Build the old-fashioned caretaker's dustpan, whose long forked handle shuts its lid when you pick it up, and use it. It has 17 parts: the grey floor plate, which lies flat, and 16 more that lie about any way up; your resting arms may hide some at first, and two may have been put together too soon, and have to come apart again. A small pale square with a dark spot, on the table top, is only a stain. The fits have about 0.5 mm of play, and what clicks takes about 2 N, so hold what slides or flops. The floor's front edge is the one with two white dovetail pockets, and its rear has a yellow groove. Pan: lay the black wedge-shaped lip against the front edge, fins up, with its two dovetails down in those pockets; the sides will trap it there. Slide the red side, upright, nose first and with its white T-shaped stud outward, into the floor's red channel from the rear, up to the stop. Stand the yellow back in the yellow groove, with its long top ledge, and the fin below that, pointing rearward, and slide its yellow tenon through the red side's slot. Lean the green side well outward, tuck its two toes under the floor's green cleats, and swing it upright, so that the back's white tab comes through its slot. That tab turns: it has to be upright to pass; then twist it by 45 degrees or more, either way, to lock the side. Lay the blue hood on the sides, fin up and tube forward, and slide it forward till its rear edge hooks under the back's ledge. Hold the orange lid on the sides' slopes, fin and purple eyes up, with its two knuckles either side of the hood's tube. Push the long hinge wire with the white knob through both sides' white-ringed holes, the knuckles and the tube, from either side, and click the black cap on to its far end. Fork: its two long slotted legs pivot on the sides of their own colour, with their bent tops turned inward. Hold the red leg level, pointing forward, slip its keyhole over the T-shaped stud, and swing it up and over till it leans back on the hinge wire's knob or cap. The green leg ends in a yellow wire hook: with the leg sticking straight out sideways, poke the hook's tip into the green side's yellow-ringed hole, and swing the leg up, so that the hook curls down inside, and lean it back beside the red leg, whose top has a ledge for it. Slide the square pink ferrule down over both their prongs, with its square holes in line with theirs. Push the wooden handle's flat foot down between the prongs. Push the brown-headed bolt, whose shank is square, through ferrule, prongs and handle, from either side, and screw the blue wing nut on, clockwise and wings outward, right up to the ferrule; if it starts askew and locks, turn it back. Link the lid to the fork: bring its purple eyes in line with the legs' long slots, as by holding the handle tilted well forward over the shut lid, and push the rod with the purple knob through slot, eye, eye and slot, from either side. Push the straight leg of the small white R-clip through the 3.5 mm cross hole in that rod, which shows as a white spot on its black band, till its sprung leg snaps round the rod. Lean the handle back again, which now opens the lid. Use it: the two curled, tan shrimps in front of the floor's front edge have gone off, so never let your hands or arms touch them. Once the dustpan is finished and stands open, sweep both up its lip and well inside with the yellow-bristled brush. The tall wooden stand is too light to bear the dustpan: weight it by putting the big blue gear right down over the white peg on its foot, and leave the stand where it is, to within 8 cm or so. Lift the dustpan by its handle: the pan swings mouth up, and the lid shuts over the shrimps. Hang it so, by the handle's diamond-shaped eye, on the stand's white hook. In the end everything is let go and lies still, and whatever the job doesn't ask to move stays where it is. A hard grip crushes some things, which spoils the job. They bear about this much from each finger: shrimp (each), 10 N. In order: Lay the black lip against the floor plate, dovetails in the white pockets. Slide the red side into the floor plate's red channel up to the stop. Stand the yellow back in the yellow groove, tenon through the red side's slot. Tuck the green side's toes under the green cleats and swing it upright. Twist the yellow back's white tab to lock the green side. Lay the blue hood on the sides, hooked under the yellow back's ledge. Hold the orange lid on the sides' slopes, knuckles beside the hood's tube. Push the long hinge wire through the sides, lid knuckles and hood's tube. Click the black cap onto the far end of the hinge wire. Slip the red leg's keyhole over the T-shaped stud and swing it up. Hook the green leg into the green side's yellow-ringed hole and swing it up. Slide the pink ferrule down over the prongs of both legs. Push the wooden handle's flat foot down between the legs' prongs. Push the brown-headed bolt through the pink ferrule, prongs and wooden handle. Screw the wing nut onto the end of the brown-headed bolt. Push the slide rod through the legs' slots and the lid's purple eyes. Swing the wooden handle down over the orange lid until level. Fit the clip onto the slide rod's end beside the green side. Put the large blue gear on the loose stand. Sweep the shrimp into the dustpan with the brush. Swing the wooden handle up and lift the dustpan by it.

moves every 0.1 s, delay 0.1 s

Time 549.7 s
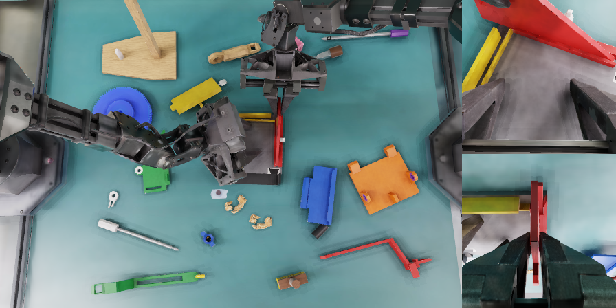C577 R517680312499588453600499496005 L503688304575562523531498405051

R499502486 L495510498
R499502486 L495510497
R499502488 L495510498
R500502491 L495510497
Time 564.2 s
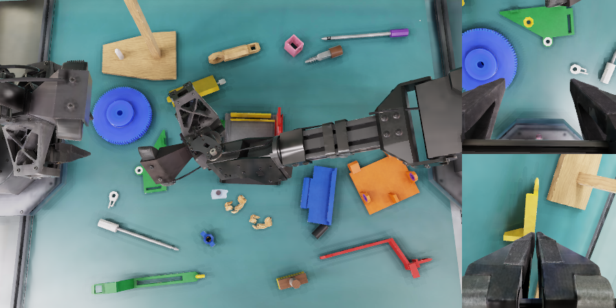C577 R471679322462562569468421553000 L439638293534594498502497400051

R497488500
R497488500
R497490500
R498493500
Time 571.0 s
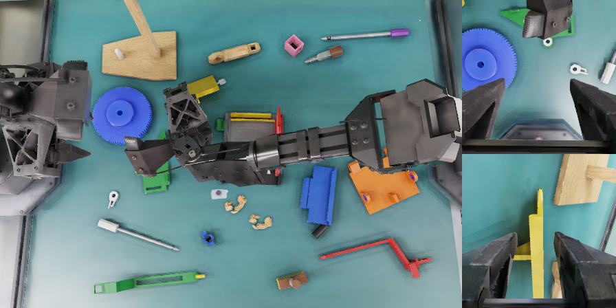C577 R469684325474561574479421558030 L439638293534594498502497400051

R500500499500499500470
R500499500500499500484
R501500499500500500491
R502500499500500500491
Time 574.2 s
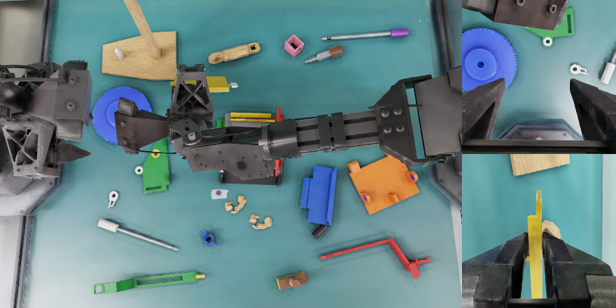C577 R475666322480567571513430570010 L439638293534594498502497400051

R512497497492517511491
R512500499491517510491
R513501500491517510491
R513502501492517510491
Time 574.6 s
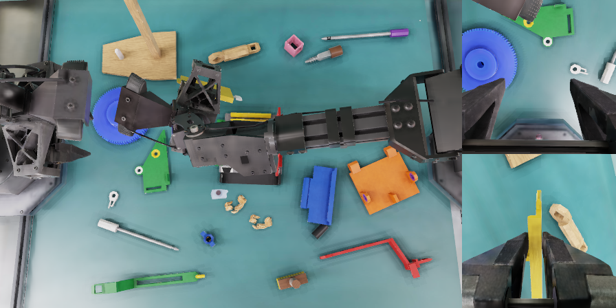C577 R478663321484572567538441572010 L439638293534594498502497400051

R513502499492518509491
R513504499492518508491
R513504499492518508491
R512503499492518509491
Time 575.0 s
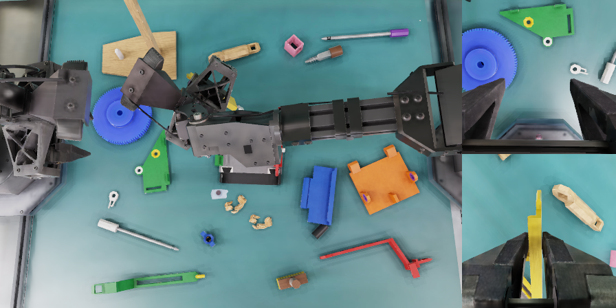C577 R481662320488577563560455566010 L439638293534594498502497400051

R512503499492518509491
R513504499492518508491
R513506498493518507491
R513506498493518507491
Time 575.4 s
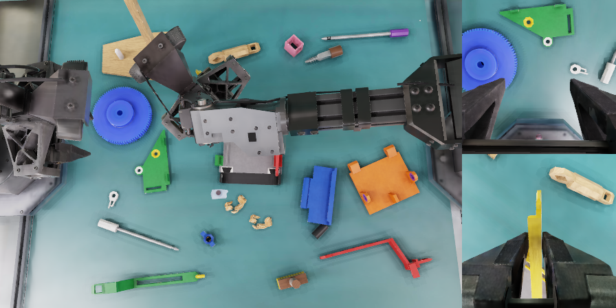C577 R484661320491581558579470554010 L439638293534594498502497400051

R513507498493518507491
R512507498493518507491
R512507498493519507491
R512507498492519506491
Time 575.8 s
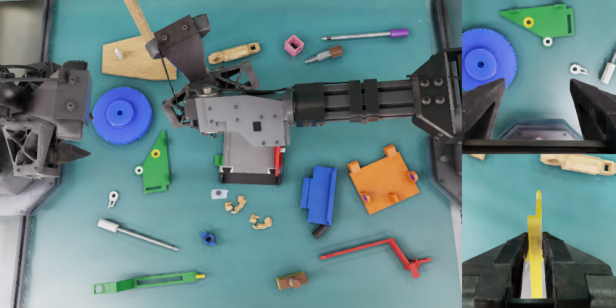C577 R487661319494585552592485536010 L439638293534594498502497400051

R512507498493519506491
R512507498493519505491
R512508497493519505491
R512508497493519505491
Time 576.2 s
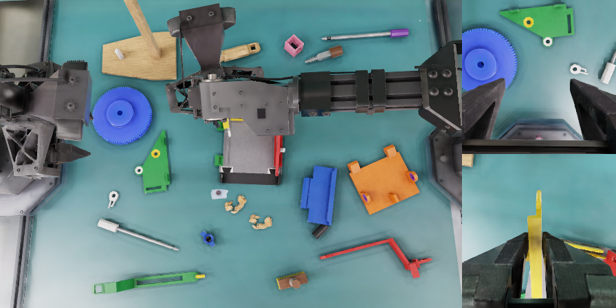C577 R489660318497589546599497513010 L439638293534594498502497400051

R512508497493519505491
R512508497493519505491
R512509497493520504491
R511509496493520504491
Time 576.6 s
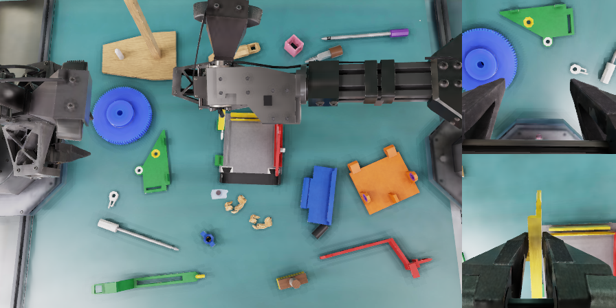C577 R491660317498592538598508485010 L439638293534594498502497400051

R511510496493519503491 L512500493497502495500
R511510496494519503491 L523501487494504491500
R510509496494517502491 L533505483493504489500
R510510496495515501491 L536509483493503490500
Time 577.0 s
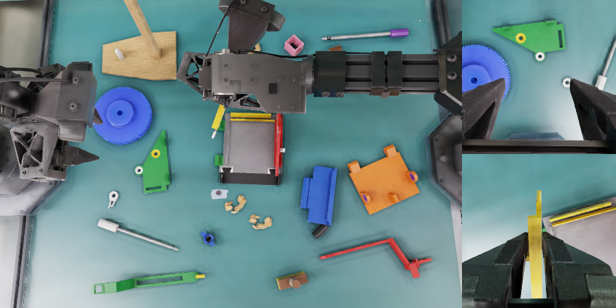C577 R493659316499595531591514461010 L446638290542590492498492400051

R510511497495514500491 L538511483493503490500
R508511497496508499491 L524508489495503493500
R508511497497508499491 L524509490496501493500
R508511496496511500491 L530512490496500492500
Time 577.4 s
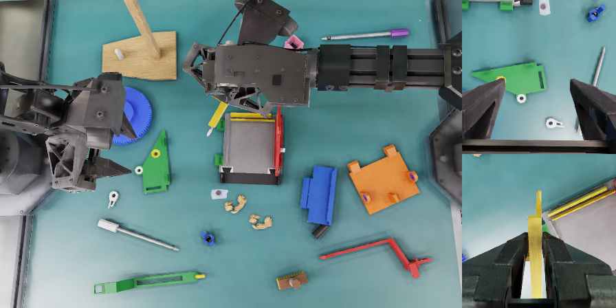C577 R494659316500596528585515449010 L456640286550585486495486401051

R508510497496513500491 L536514487495500490500
R507510497497508499491 L524510491496500493500
R508511497496509498491 L524510494497498493500
R508512496496511499491 L529514495497496491500
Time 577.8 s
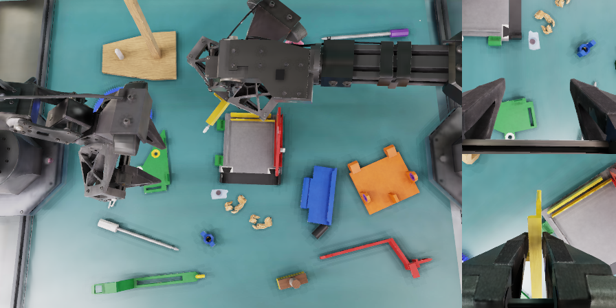C577 R494659315500597524577516438010 L467644283558579482494482402051

R509512497495513499491 L535518494497496490500
R507512497497508499491 L523513495498497493500
R507511497497509499491 L522514499499495492500
R508512495496511499491 L526518502500493491500
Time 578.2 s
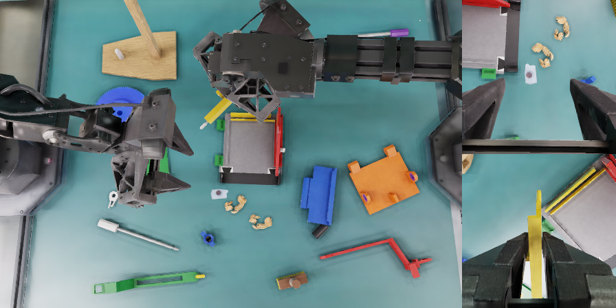C577 R495659315500598521568515428010 L477649281567573483497479402051

R509512495495513499491 L531522503500492490500
R507511497496508498491 L520515502500495493500
R508513497496509498491 L517517506501493493500
R508513496495512499491 L519522511503490492500
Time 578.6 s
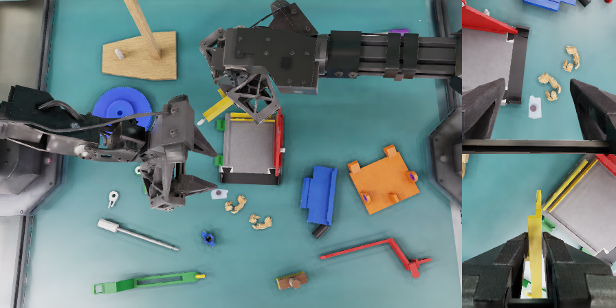C577 R496659315500599517558514419010 L487656282575566489503480402051

R508513495495513499491 L519523512504490492500
R509514496495514499491 L516525516506489492500
R509515495495516499491 L515527519508488492500
R508514496495513498491 L510523518508490493500
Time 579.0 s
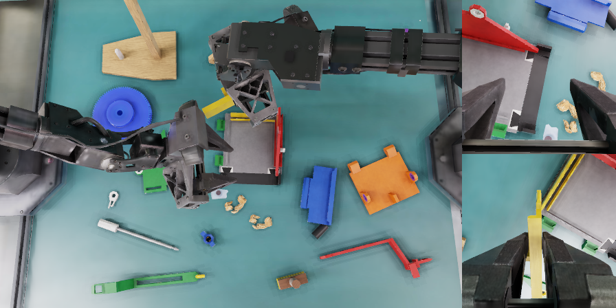C577 R497660314500599512542511410010 L494666287581559502515484402051

R509516495495513498491 L509523517509491494500
R509517495494515498491 L509525520511490494500
R508516495495513498491 L508521517510492495500
R509520495495515498491 L509518511507495496500
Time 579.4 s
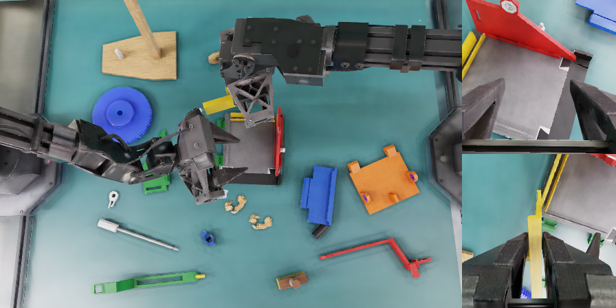C577 R497661314500600507526507404010 L497676294583553519526493404051

R510524493494517498491 L510518507504497497500
R509521494495512498491 L507511503502499497500
R510524495495510497491 L506506502
R510528495495511497491 L506504502
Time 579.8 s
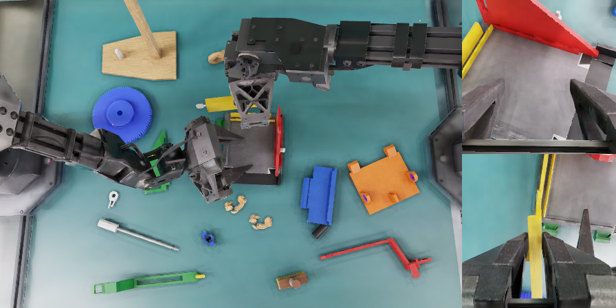C577 R498665314499600503509503400010 L499684296583551524529498404051

R510530495496511497491 L506504502
R510528494496508497491 L505501502
R509522494497504496491 L505500503
R507517495497502496491 L504500504
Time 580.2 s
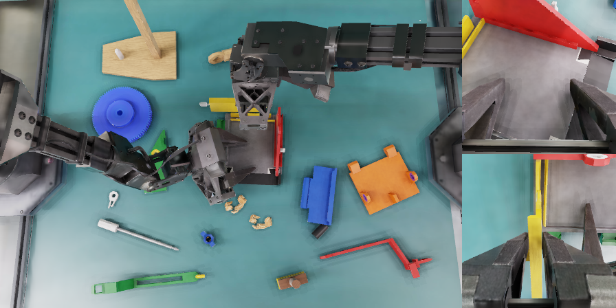C577 R499669314498600501498501400010 L500688295583551524529498404051

R507515495498501496491 L503501504
R507515495498501496491 L501502504
R507515496498501496491 L500504503
R507514495498501496491 L498507503
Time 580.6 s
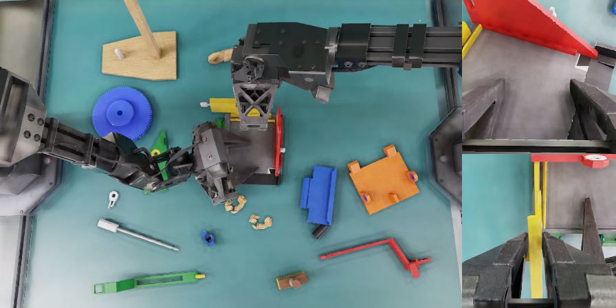C577 R500670314498600500496500400010 L502688296585548524528498404051

R505513496498500496491 L497510503
R504510497499500497491 L496509503
R502508498 L495508503
R501505499 L493508503499499503500
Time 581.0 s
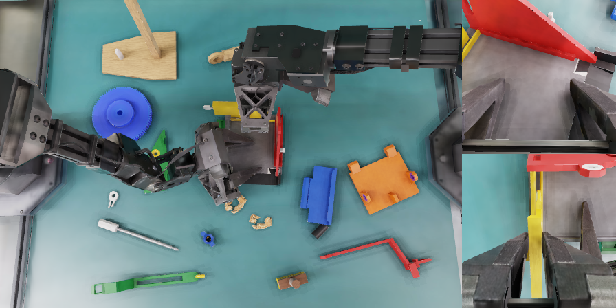C577 R501672313500600499496499400010 L503688296586546524528498404051

R500503500 L493508504499499503500
L493508503499499503500
L493508503499499504500
L493508503499499503500
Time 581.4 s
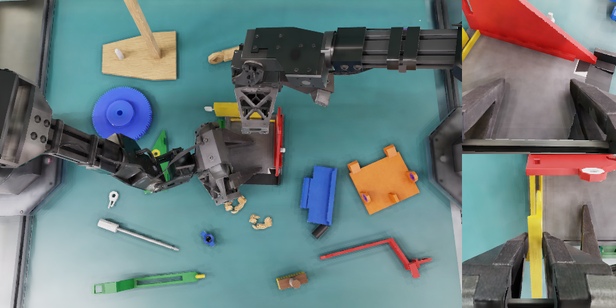C577 R501673313501600499496499400010 L503688296586546524528498404051

L493508503499499503500
L493508503499499504500
L493508503499499504500
L493508503499499504500
L493508503499499503500
L493508503499499503500
R502502500 L493508503499499503500
R504504500 L492508503499499504500
R505505500 L492508503499499504500
R506506500 L492508503499499504500
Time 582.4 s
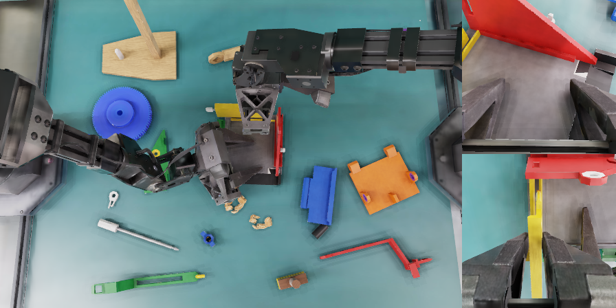C577 R502675313501600498496499400010 L503688296586546524528498404051

R506505501501501501491 L492509503499499504500
R506504501 L492508503499499503500
R504500501 L492509503499499504500
R503497501 L492508503499499504500
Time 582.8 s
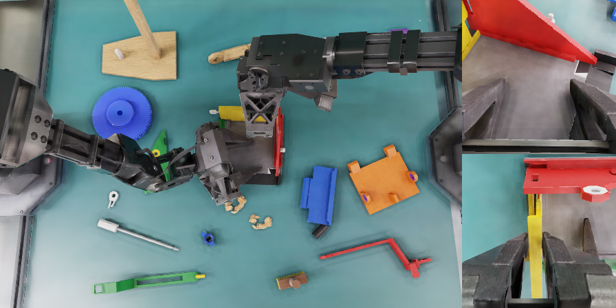C577 R503677313501600499495499400010 L503688296586546524528498404051

R502497501 L492508503499499504500
R502496501 L493508503499499503500
R502496501 L492508503499499504500
R502496501 L492508503499499504500
R502497501 L493508503499499503500
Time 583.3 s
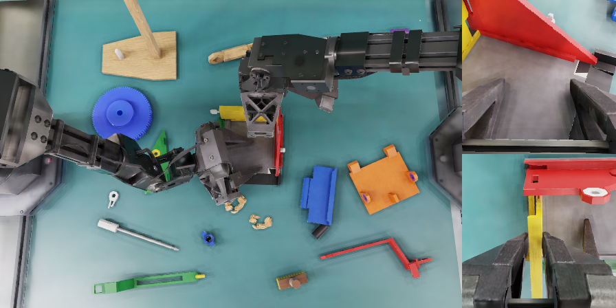C577 R504677313501600499495499400010 L503688296586546524528498404051

R501497501 L492508503499499503500
R500497501 L492508503499499504500
R499498501 L492508503499499504500
L492508503499499504500
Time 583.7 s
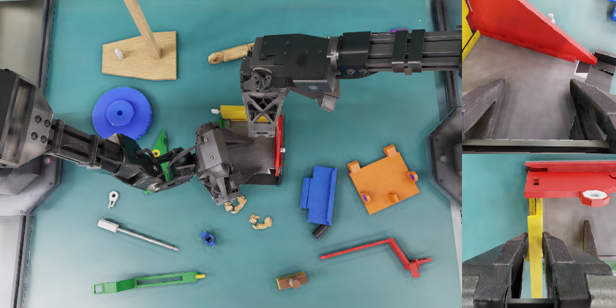C577 R504677313501600499495499400010 L503688296586546524528498404051

L492509503499499504500
L492509503499499504500
L492509503499499504500
L492508503499499503500
R500502501 L492508503499499503500
R500505502 L492508503499499504500
R500508503 L492508503499499504500
R501510501 L492508503499499504500
R502509501 L492508503499499504500
